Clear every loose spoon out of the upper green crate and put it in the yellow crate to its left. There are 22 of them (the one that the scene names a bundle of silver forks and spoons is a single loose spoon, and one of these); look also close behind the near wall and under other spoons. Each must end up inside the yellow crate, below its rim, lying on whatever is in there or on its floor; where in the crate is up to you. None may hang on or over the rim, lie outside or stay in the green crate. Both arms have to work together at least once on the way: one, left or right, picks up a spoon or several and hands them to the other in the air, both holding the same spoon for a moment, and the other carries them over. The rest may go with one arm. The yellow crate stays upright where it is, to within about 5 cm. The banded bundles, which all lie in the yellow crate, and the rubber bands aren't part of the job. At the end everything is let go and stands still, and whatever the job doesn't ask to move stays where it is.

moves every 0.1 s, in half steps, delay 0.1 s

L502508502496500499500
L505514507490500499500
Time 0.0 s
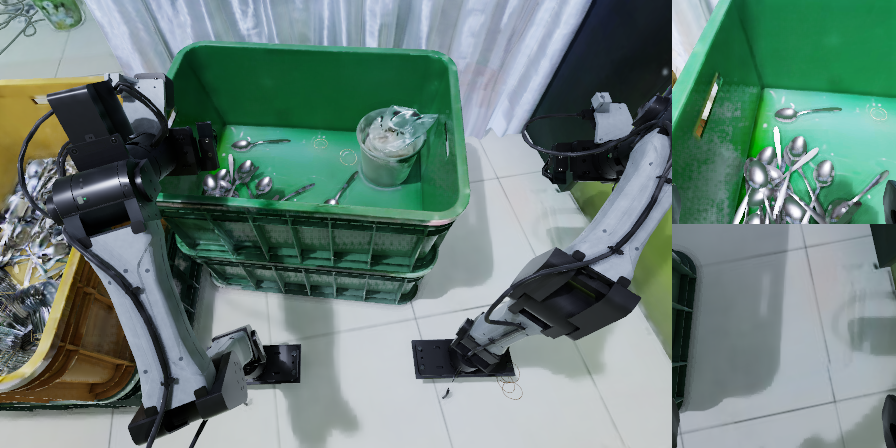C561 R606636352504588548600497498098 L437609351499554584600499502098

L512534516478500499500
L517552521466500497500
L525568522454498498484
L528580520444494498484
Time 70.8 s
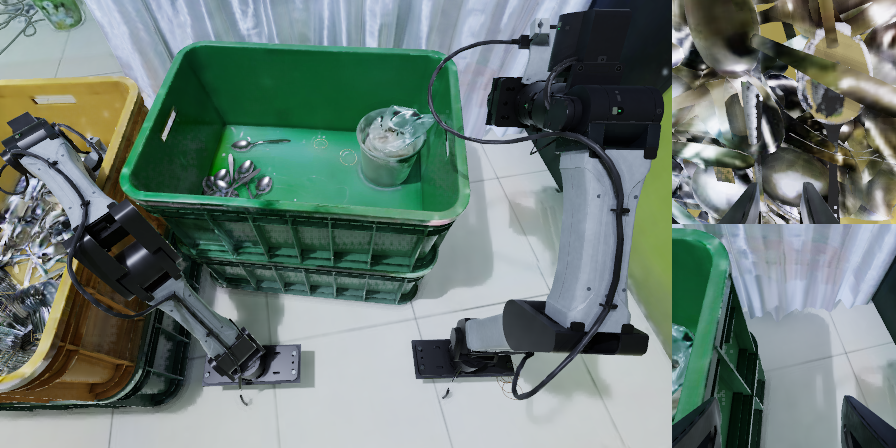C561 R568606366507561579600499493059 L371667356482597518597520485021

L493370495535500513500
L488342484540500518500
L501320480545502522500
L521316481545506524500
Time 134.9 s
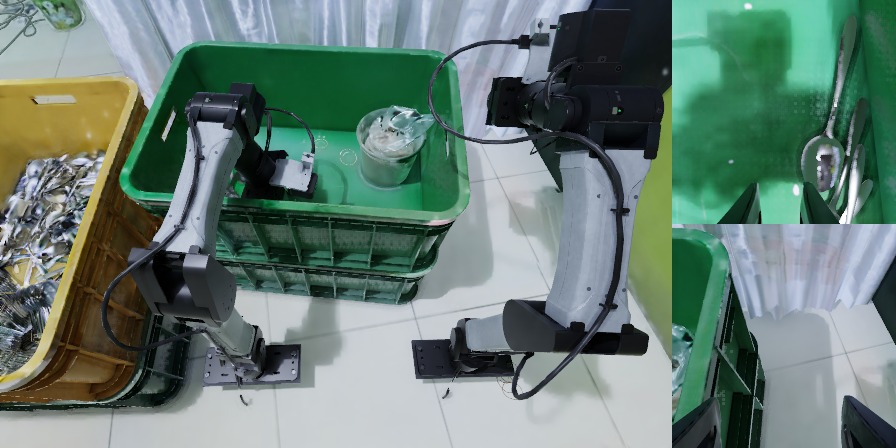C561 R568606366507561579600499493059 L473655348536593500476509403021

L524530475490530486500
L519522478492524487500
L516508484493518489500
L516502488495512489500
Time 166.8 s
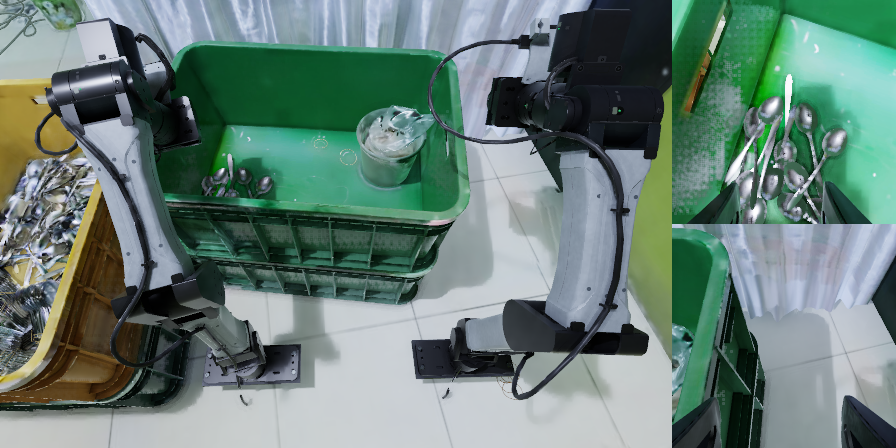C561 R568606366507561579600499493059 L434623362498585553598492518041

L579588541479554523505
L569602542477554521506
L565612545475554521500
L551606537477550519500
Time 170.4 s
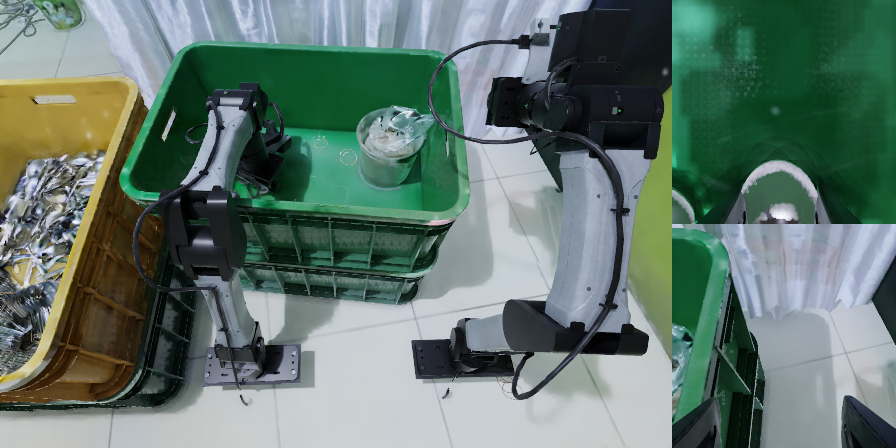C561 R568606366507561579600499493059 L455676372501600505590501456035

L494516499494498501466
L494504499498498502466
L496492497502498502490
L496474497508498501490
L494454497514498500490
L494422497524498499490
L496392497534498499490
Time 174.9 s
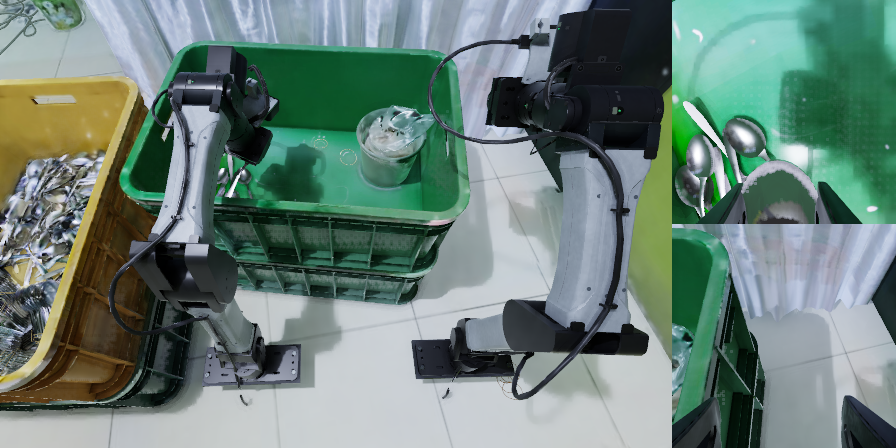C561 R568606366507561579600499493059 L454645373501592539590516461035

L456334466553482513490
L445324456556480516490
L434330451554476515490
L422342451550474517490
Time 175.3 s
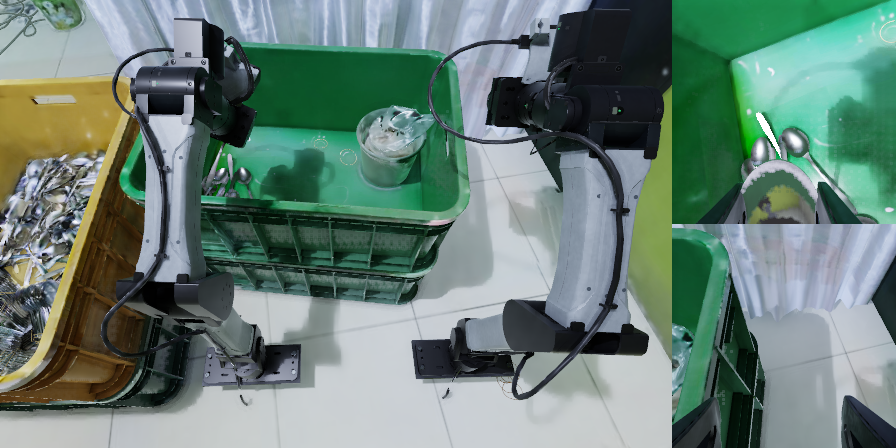C561 R568606366507561579600499493059 L448621370492578562592530474035

L416352452548472519490
L398370452542470520490
L386380450540468520490
L363412451528466518490
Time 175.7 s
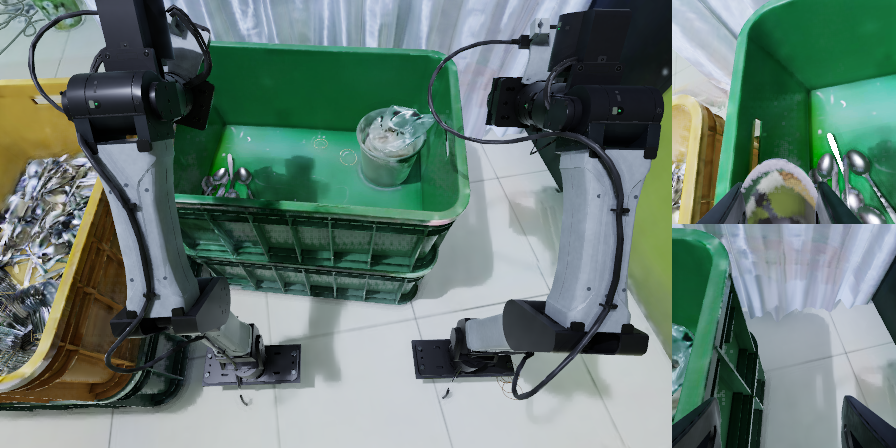C561 R568606366507561579600499493059 L434598364476559577592540498035

L355440456520468517490
L350478472509472509490
L356500489504476503490
L366534508499480492490
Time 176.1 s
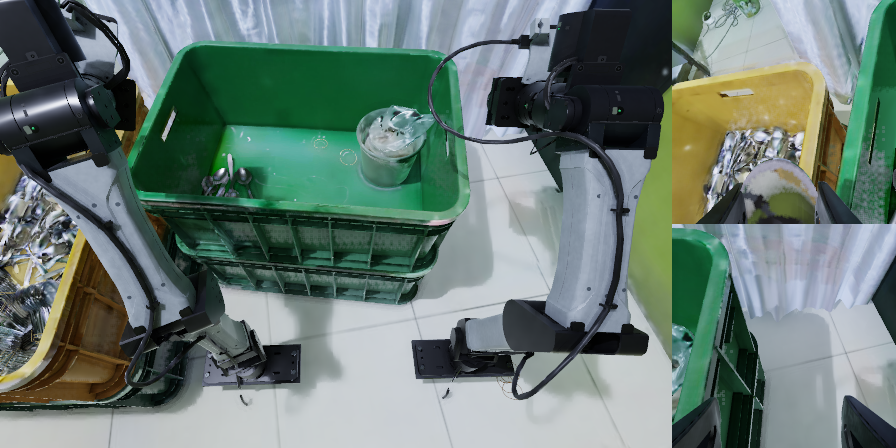C561 R568606366507561579600499493059 L404592354451552571586544527035

L372556519496482481490
L384578523495482475490
L390588521496480471490
L402604521495478465490
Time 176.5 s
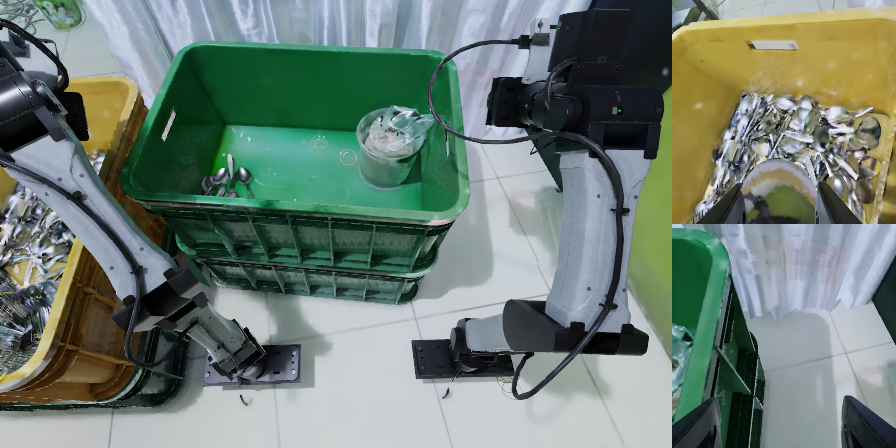C561 R568606366507561579600499493059 L385604354449562560586536536035

L407610520495474463490
L420624522493472461490
L433634519491470458490
L457644518491470458490
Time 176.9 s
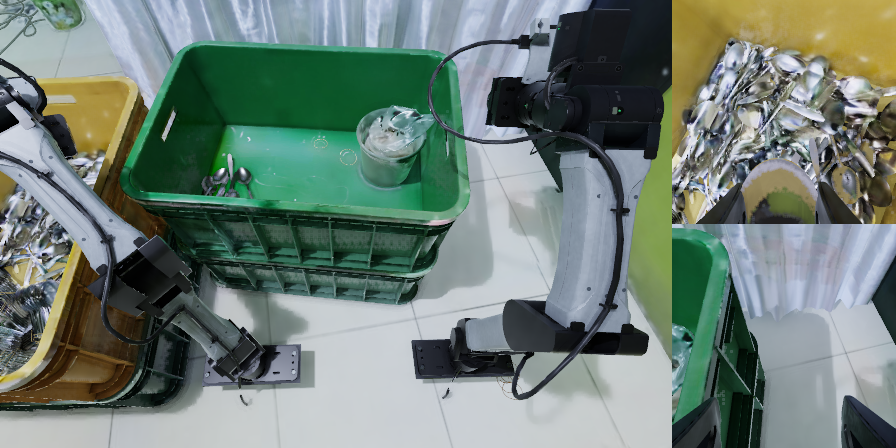C561 R568606366507561579600499493059 L371624356456577546586522547035

L475646519489468460490
L492636515491470464490
L496620516490470470490
L498600514493474479490
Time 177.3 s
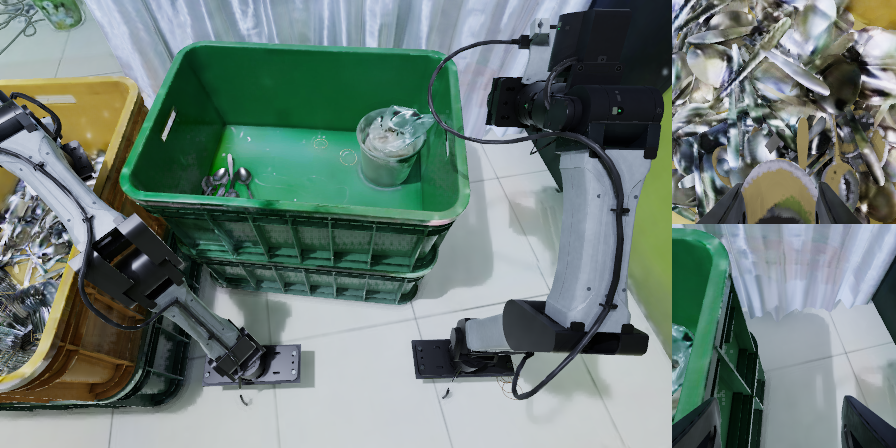C561 R568606366507561579600499493059 L368649357469590532581507558035

L500586512492478483490
L501564510495484489490
L501548508495488491490
L501528506499492496490
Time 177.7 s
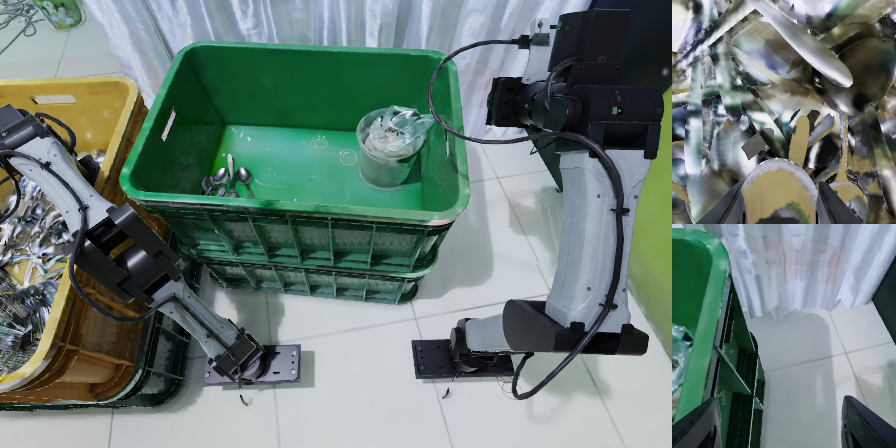C561 R568606366507561579600499493059 L368662357476594524575502567035

L501516506
L501510504
L503506505
L503506505
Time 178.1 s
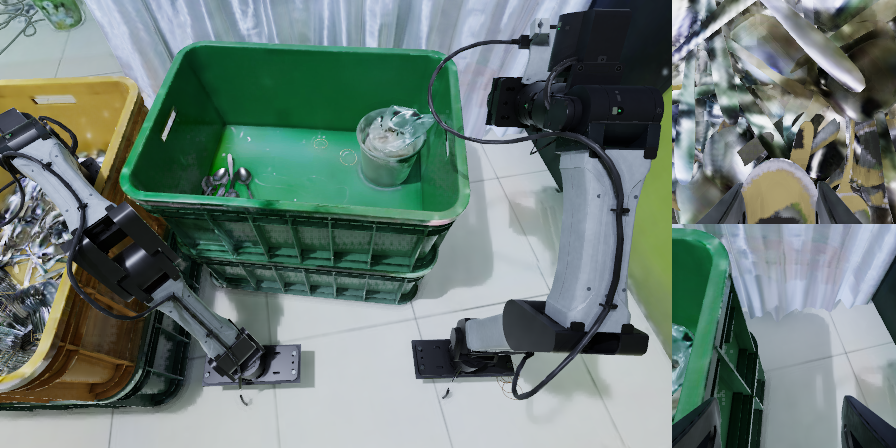C561 R568606366507561579600499493059 L368664358477594524572501569035

L503506505
L504506503
L502504502
hold
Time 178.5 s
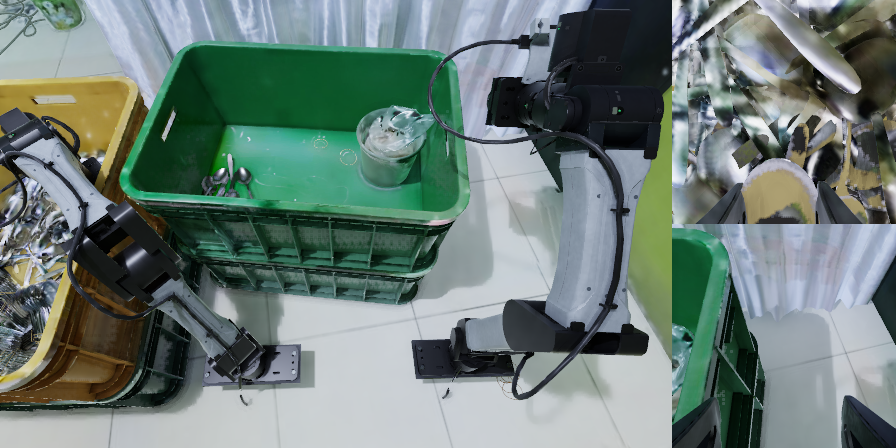C561 R568606366507561579600499493059 L368665358477595523573501569035

hold
hold
L500498500500500500514
L500498500500500500514
L500498500500500500513
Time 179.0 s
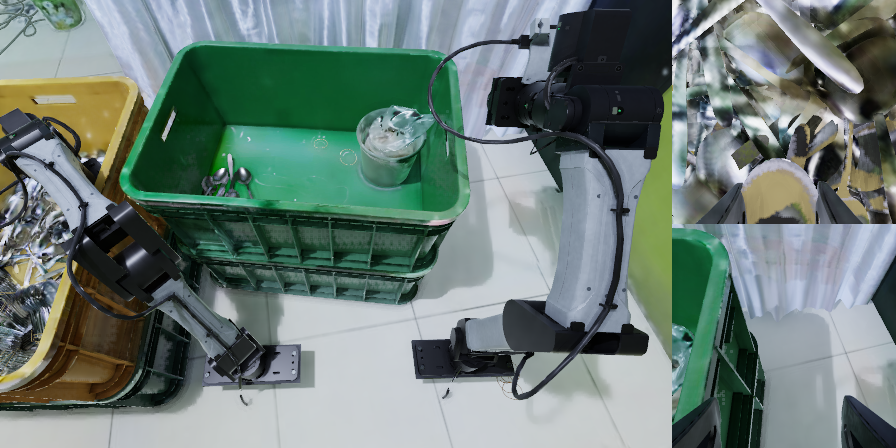C561 R568606366507561579600499493059 L368665358477594523573501569041

hold
hold
hold
L500484500504500503500
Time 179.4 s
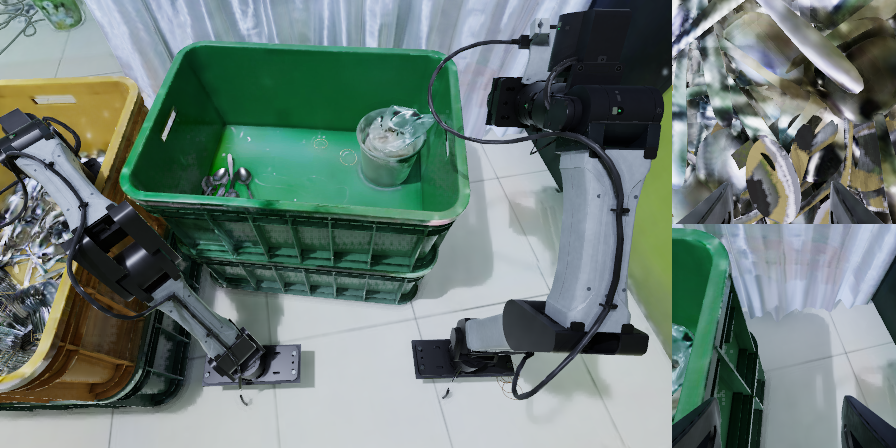C561 R568606366507561579600499493059 L368665358477594523573501569047

L500468502508500503500
L498432500515502508500
L498398498523502511500
L501360490530504516500
L507332479538504517500
L526318469540506518500
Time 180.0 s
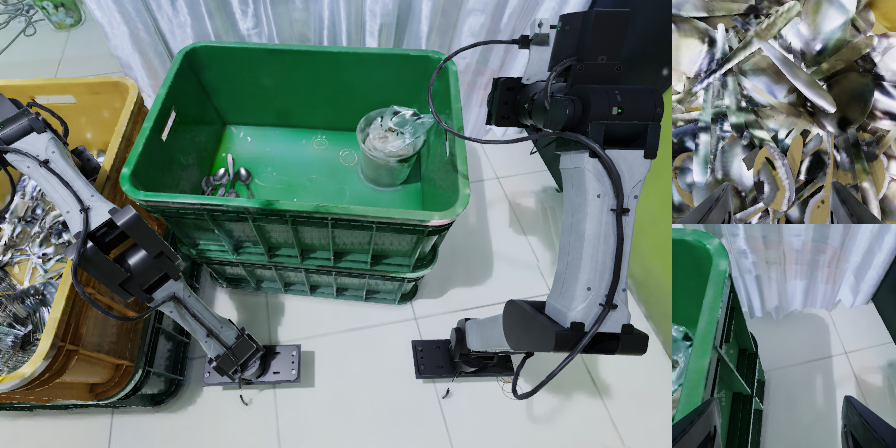C561 R568606366507561579600499493059 L366653360471590532573499569047

L547318466538508517500
L590344474531512512500
L620368480523514509500
L647404486516516504494
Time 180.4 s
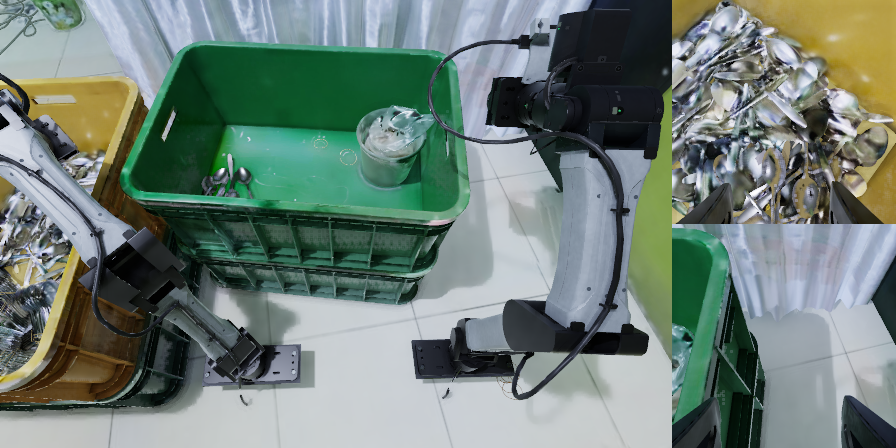C561 R568606366507561579600499493059 L371626357461578549574495567047

L663420492512518500494
L665444490508516499493
L659462489503514496500
L654490493497512494495
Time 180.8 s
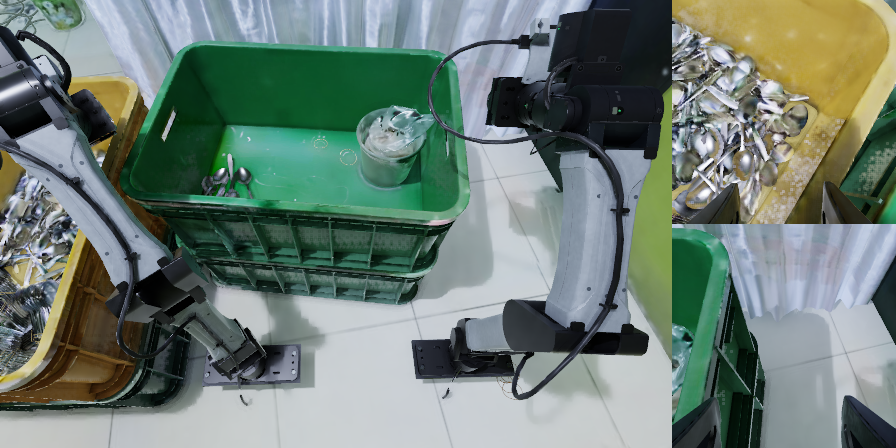C561 R568606366507561579600499493059 L398612358467573560583492556040

L648510496491512491500
L629554503480510487494
L612584509470508486500
L589614516464504485494
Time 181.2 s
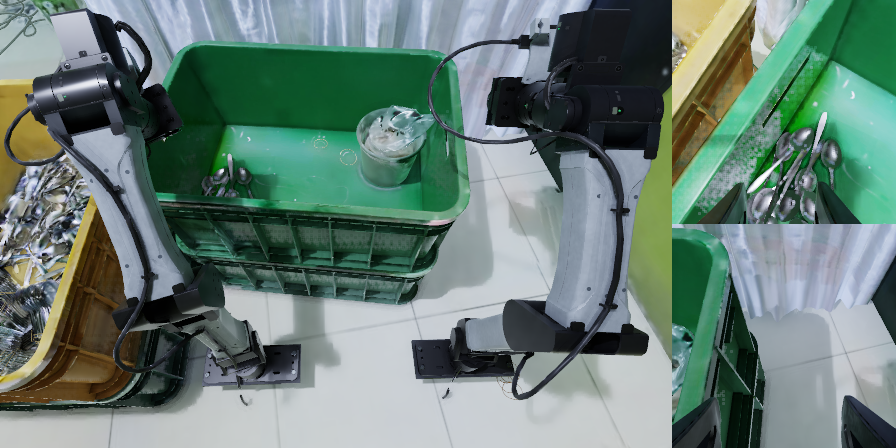C561 R568606366507561579600499493059 L425615361479578559589490544033

L576626522462504485500
L561632526462502485495
L556630536464504485500
L546624534468504486500
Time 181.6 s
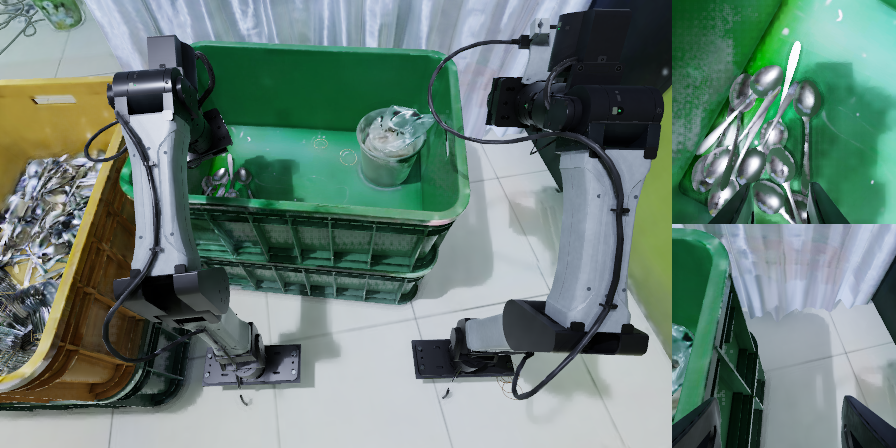C561 R568606366507561579600499493059 L439636363489591539591493541027

L542618530470506486500
L532598520476504487500
L524582515479504489500
L517562508485504490500
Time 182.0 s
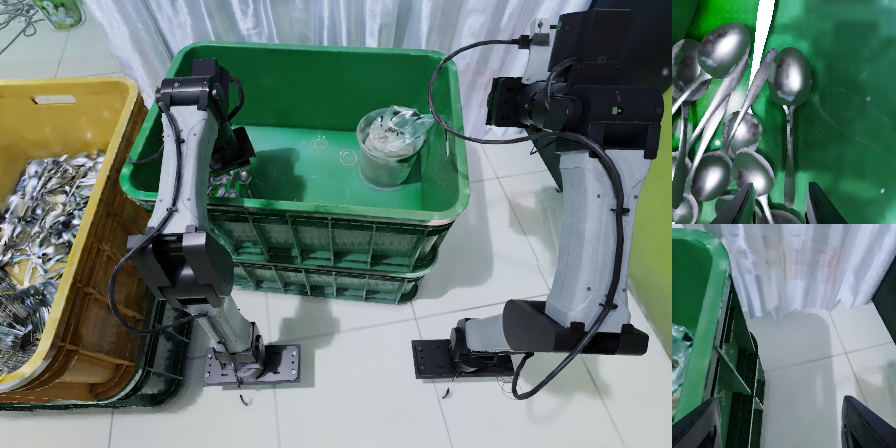C561 R568606366507561579600499493059 L445655367495597522592496539026

L512548504489504492500
L508528499493502493500
L506514499495502495500
L505510497497502495500
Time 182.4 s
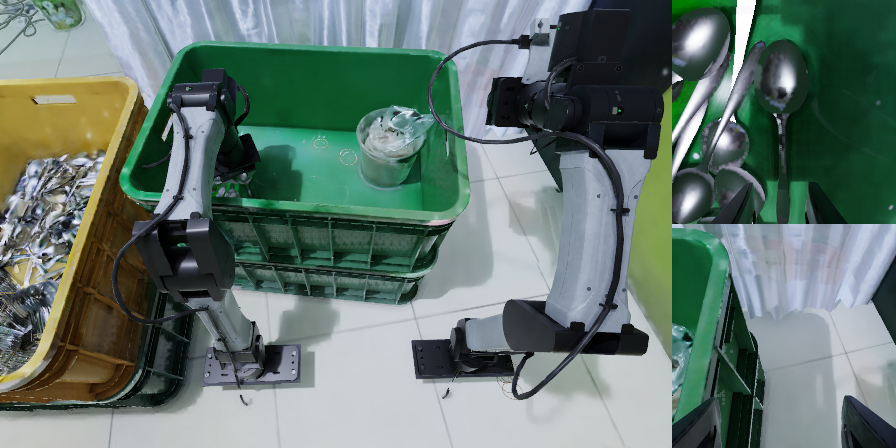C561 R568606366507561579600499493059 L446661368497598517592495539026

L503508496
L503508494
L503508494
L503508494
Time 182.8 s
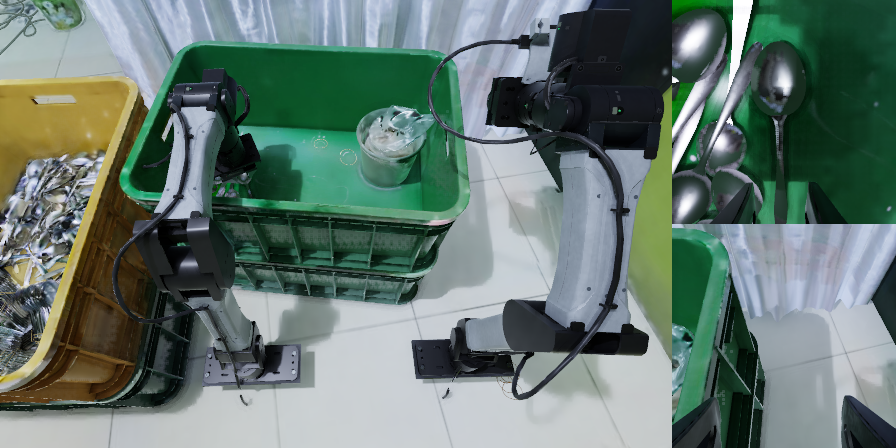C561 R568606366507561579600499493059 L446661368498598517592495539026

L503504496
L501504496
hold
hold
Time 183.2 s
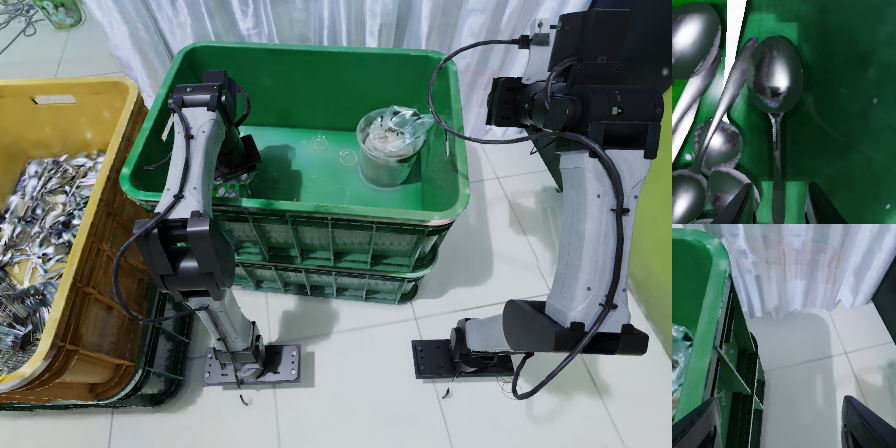C561 R568606366507561579600499493059 L447662368499599516592494538026

hold
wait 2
L500516500494500501500
L500534500488500500500
L500554500480500499500
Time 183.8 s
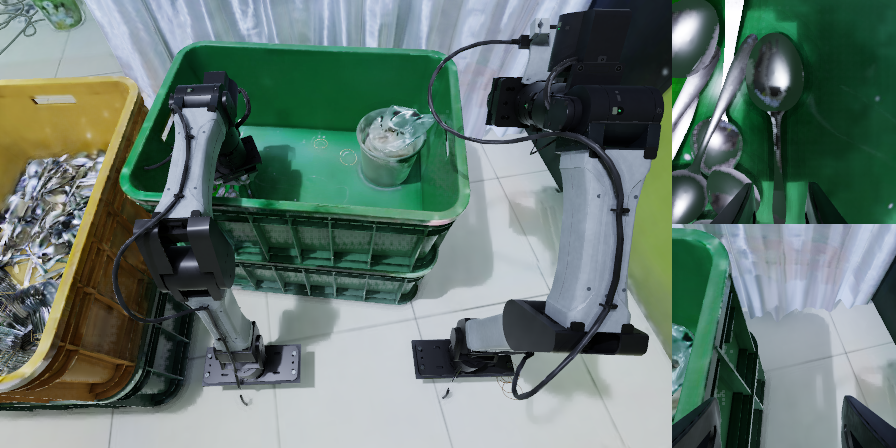C561 R568606366507561579600499493059 L447663368500599515592495538026

L498566498476500499500
L500558498478500499500
L500546498482500500500
L500534498488500500500
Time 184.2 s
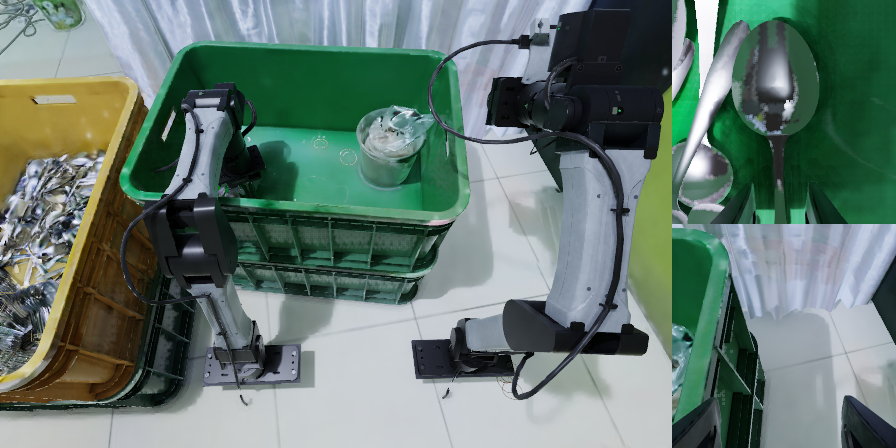C561 R568606366507561579600499493059 L447674368500600502592499538026

L501528496490500501500
L499524496490500501500
L498522498490500501500
L498522498490500501500
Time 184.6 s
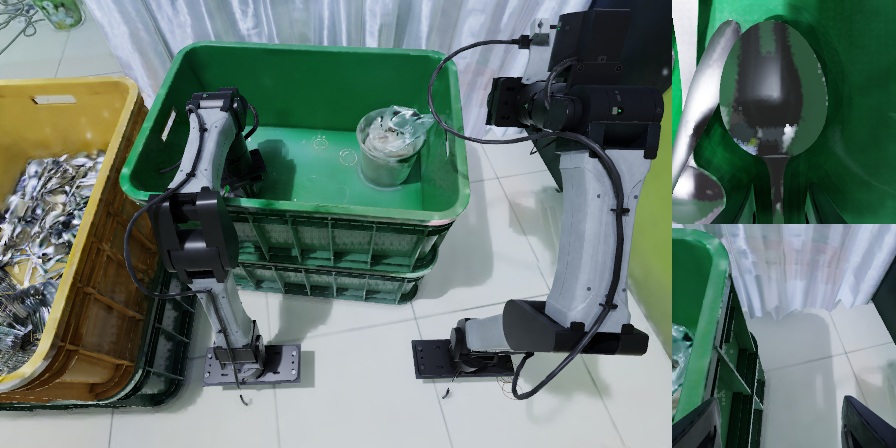C561 R568606366507561579600499493059 L447676368500600500592500538026

L500522498490500501500
L500524498490498501474
L498524498492498501474
L499522496492498501491
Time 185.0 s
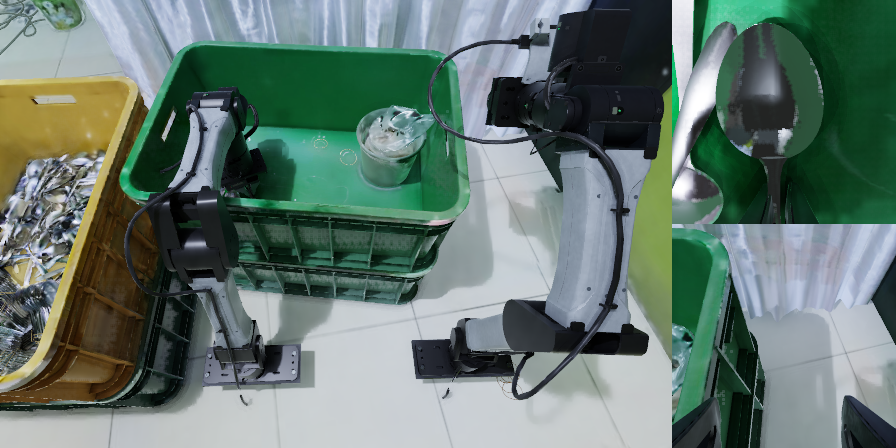C561 R568606366507561579600499493059 L447676368501600500592499538007

L499520494492498501500
L499508494496498499500
L499496494500498500500
L499476494508500501496
L501458494514500502496
L499424494526498502496
L499392496536498501496
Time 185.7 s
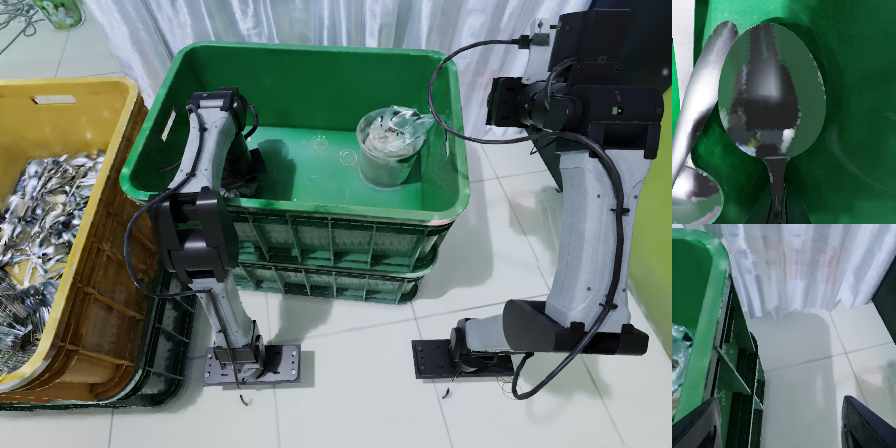C561 R568606366507561579600499493059 L447675368500600501592499538005

L499370496544498502496
L498362498548498502496
L498378498542498502496
L499398496536498501496
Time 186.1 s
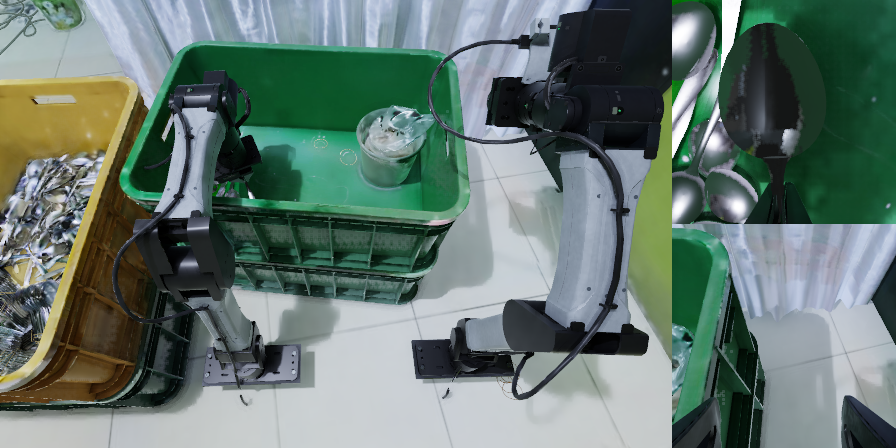C561 R568606366507561579600499493059 L447660368500598519593493537005

L499424496526498502496
L501442496520500501496
L500454498514500500496
L499458496512498500496
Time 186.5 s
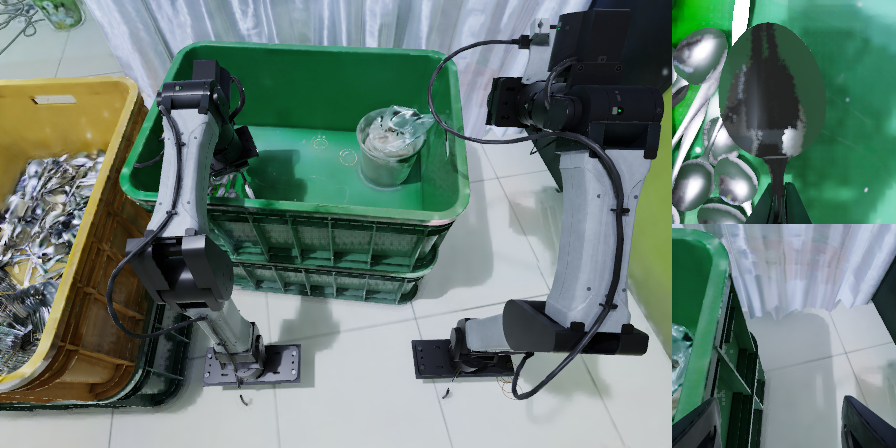C561 R568606366507561579600499493059 L447653368500596527593490537005

L499460496512498500496
L501464494512500502496
L501466494512500502496
L501466494512500502496
